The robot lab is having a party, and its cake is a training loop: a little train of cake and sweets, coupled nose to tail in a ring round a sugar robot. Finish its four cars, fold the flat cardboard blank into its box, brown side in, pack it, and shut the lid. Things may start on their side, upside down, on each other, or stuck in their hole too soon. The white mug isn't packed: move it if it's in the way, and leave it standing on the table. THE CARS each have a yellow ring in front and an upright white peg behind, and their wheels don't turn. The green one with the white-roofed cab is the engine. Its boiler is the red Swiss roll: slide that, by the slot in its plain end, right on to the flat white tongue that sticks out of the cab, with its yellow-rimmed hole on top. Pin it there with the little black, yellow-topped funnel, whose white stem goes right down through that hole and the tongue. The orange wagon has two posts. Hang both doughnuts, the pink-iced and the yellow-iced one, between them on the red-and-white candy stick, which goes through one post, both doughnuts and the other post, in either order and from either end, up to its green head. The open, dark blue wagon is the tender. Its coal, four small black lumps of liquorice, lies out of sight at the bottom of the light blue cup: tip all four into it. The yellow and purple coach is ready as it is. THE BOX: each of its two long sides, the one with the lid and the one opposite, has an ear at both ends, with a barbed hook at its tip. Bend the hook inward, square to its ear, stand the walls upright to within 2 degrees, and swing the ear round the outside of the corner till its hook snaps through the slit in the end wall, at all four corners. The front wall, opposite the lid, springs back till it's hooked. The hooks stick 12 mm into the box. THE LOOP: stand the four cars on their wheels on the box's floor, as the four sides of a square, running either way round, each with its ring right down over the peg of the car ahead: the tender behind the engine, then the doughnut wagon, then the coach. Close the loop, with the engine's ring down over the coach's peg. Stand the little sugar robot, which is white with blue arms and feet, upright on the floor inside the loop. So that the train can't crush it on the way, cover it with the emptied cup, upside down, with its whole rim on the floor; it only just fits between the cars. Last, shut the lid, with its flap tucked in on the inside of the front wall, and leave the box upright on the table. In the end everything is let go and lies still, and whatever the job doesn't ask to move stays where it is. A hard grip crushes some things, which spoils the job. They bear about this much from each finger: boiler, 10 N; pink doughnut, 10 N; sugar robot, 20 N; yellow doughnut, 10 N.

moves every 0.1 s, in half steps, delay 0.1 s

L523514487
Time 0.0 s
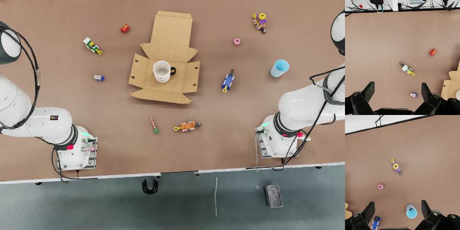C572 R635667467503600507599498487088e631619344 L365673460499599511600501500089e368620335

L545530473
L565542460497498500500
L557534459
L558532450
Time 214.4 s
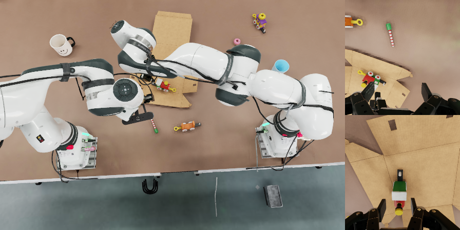C572 R473761384533594488530502595051e555676340 L457734337494597525402499478089e359618283

R577462501497504492535
R597462498495504491522
R609466491493502491509
R615476489493500491500
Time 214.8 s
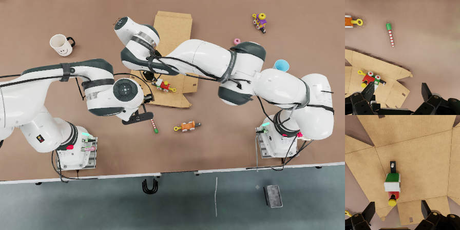C572 R481757387536592488533500594087e557668338 L457734337494597525402499478089e359618283

R620488485493500491500
R623494486493500491500
R621498487493500491500
R621498487491500492500e548418480
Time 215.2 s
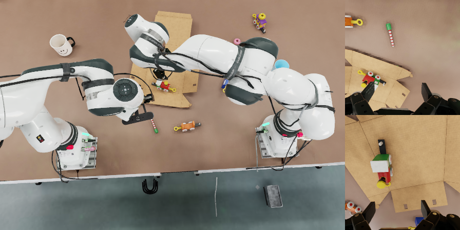C572 R496756387541590486534499594087e562657334 L457734337494597525402499478089e359618283

R620500488491500492500e550422486
R617500488492500493500
R615502485491500495500
R613504483491500495500
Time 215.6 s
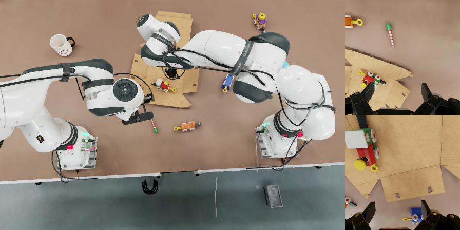C572 R511757389547587484536498593087e566650333 L457734337494597525402499478089e359618283

R611504483491500495500
R611508487492500493500
R613508489492500493500
R611510490494500495500
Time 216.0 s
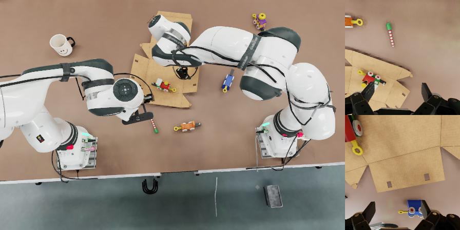C572 R526759389550584481537499593087e570644333 L457734337494597525402499478089e359618283

R610512488494500495500
R610514488494500495500
R607514488494500495500e541460504
R607516488494502495500e538464506
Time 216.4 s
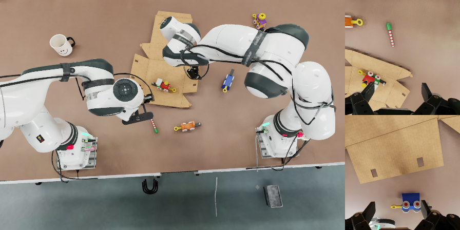C572 R539762390554582479538499592087e573641333 L457734337494597525402499478089e359618283

R601520487494502495500
R593520486492502496500
R574514488493500498500
R560514489493500501500
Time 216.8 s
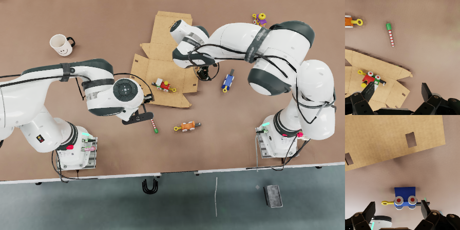C572 R554766390558578477539498592087e575639334 L457734337494597525402499478089e359618283

R548514490
R542514493496500501500
R539512492
R535510493
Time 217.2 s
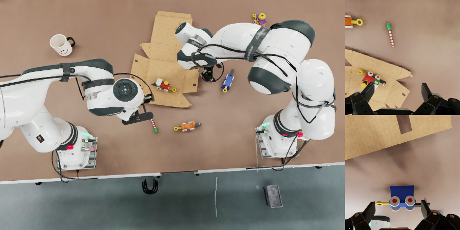C572 R560770390559577476540498592087e576639335 L457734337494597525402499478089e359618283

R531510494
R529508495
R529508495
R530508497496500501500
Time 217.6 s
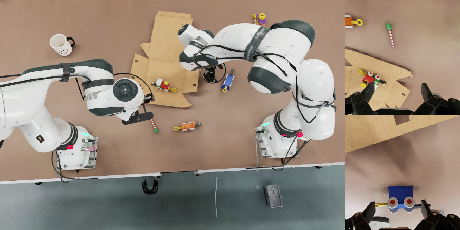C572 R562772390559577476540498592087e576639335 L457734337494597525402499478089e359618283

R526506498
R522504498
R517502499
R515502496
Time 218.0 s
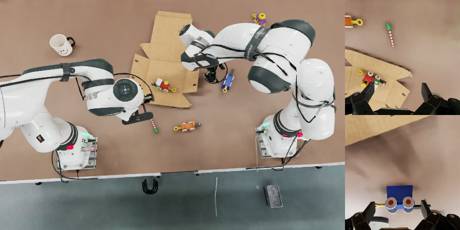C572 R564772390560576475541498591087e576639335 L457734337494597525402499478089e359618283

R513502497
R512500496
R508500497
R503498498
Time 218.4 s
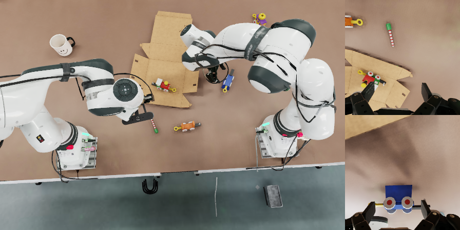C572 R566773390560576474540499592087e576639335 L457734337494597525402499478089e359618283

R499496496
R496496495
R496496495
R496496495
R496496495
R499498496
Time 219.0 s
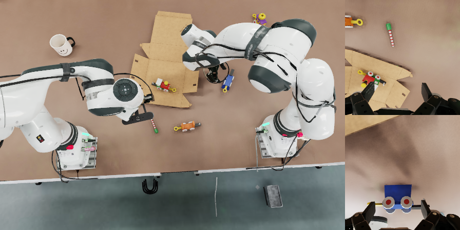C572 R566773390559576474540500592087e576639335 L457734337494597525402499478089e359618283

R499498496
hold
hold
hold
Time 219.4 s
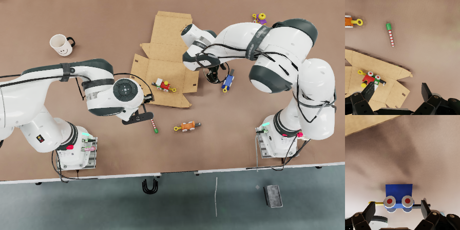C572 R566772390559576474540500592087e577638335 L457734337494597525402499478089e359618283

hold
R514520495
R526534488
R532546483
R528540484
R522538486
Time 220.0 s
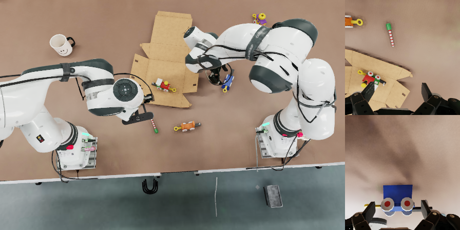C572 R569775389559576475540500592087e577638335 L457734337494597525402499478089e359618283

R513534487
R510534490
R505532491
R504530492
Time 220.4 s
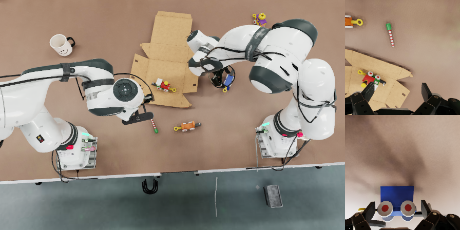C572 R573779387559576475540499592087e577638335 L457734337494597525402499478089e359618283

R504530492
R505530494
R505532494
R504530495
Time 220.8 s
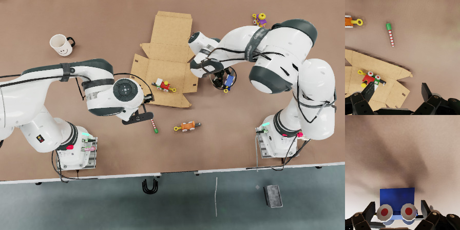C572 R575780386559577475540499592087e577638335 L457734337494597525402499478089e359618283

R500528497
R497524500
R496522501
R496522501
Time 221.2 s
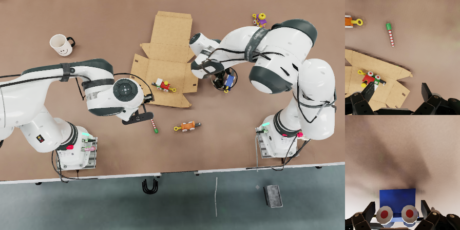C572 R576782385559577475540499592087e576638335 L457734337494597525402499478089e359618283

R496522501
R495520504
R496514505
R496508508
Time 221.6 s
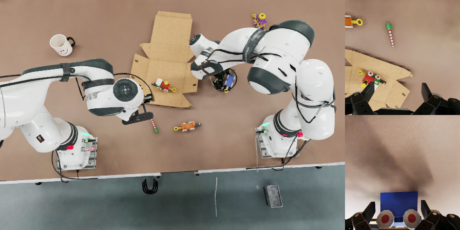C572 R576784384559577474540500592087e575640335 L457734337494597525402499478089e359618283

R493502508
R495498506
R497494502
R499494498
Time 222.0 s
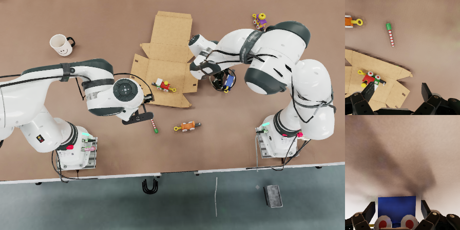C572 R575785386559577475540500592087e574641335 L457734337494597525402499478089e359618283

R501494494
R502494493
R502494493
R502494493
R501496494
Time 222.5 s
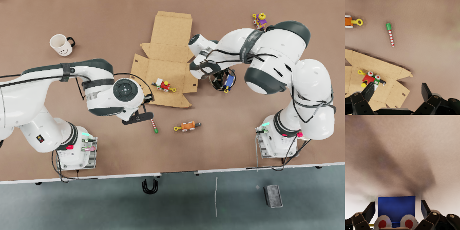C572 R575785386559576474540500592087e574641336 L457734337494597525402499478089e359618283

R500496497
R500496497
R499496498
R499496498500500500460
R499496498500500500460
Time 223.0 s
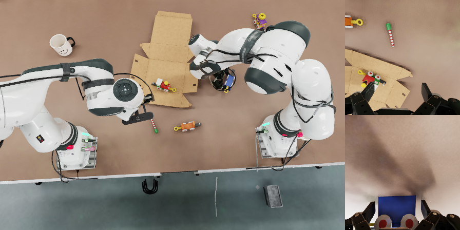C572 R575785386559576474540500592086e574641336 L457734337494597525402499478089e359618283

R499496498500500500460
R499496498501500502460
R499498498501500502460
R499498498500500500460
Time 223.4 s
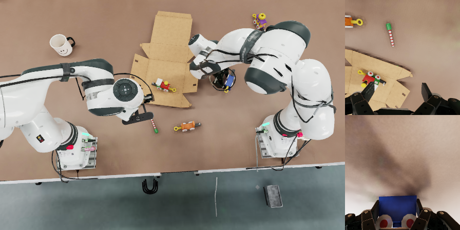C572 R575785386559576474540500592068e574641336 L457734337494597525402499478089e359618283

R502498499500500500460
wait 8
R502460499
R500420500
R500406513514510499490
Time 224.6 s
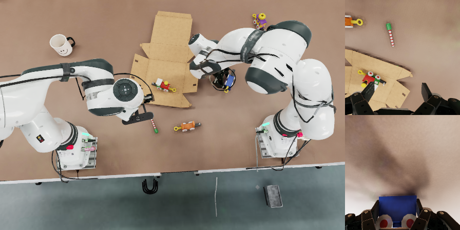C572 R575783385559576473541501591068e575640335 L457734337494597525402499479089e359618283

R501408527528520496490
R507430535538528493490
R511454537541532491490
R512472541543532490490
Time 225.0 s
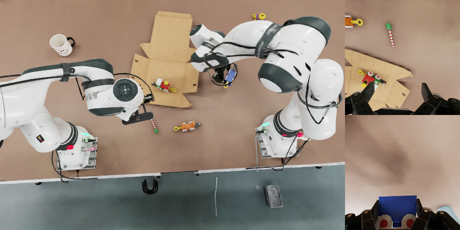C572 R574771387556579474551491586068e582633333 L457734337494597525402499479089e359618283

R510482545544532488490
R506488551546532487490
R504490555547532489490
R504490558547532489490e502498496
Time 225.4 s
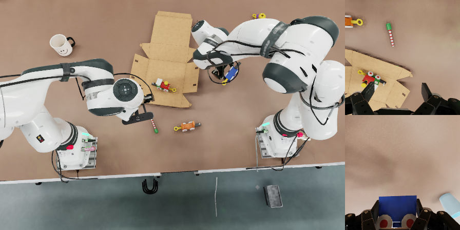C572 R574767391555580478565474571068e584631331 L457734337494597525402499479089e359618283

R505492559548532490490e499500496
R503492559548532490490
R503492559548532490490
R503492559548532490490
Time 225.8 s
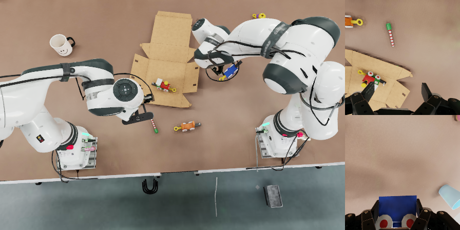C572 R575767396555582483575461554068e584631331 L457734337494597525402499479089e359618283

R504494560549532488490
R503498563549532488490
R504500568550532486490
R505502572551530484490
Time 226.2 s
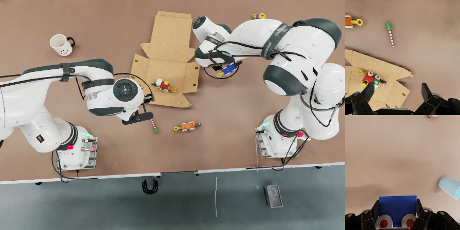C572 R574765399555583487582451530068e584631329 L457734337494597525402499479089e359618283

R504504573551530484490
R502504574552530482490e447542483
R499502577552532482490e442546484
R498500580552532482490
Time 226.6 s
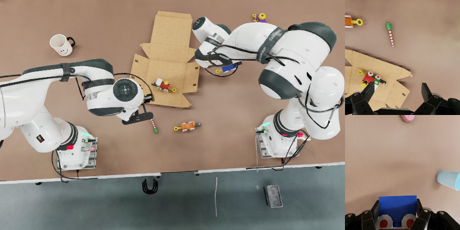C572 R575765404556583492583444503068e582632327 L457734337494597525402499479089e359618283

R498498582552530482490
R497498584552530482490
R494500581552530482490
R492504577552532482490
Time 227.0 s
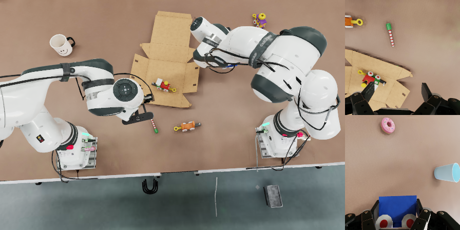C572 R576765410560580498577442473068e577637326 L457734337494597525402499479089e359618283

R492506575551532484490
R491508573549534485490
R492508572549534485490
R491508570549534485490
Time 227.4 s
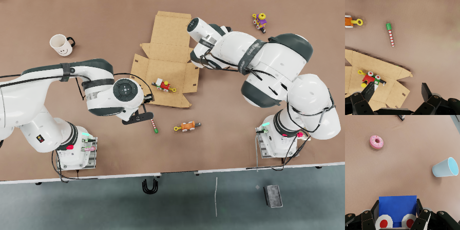C572 R576766416564577503567447448068e571642325 L457734337494597525402499479089e359618283

R493506566549534485490
R493508566548534483490
R495508565548536483490
R495510565548536483490
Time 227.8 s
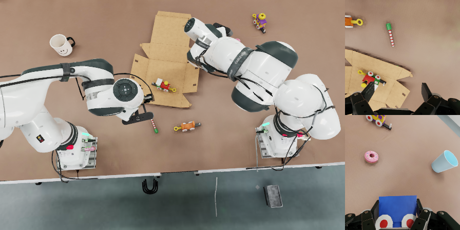C572 R576767422568574506553457426068e565650324 L457734337494597525402499479089e359618283

R496514566548536483490
R496518566546536484490
R497520568546536484490
R497524568545534483490
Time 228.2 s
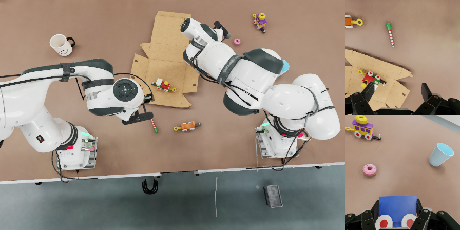C572 R576768427572569506534473410068e559659324 L457734337494597525402499479089e359618283

R497526565543532484490
R497524555533524484490e469588529
R500526548526518488490e477576526
R498528540520512490490
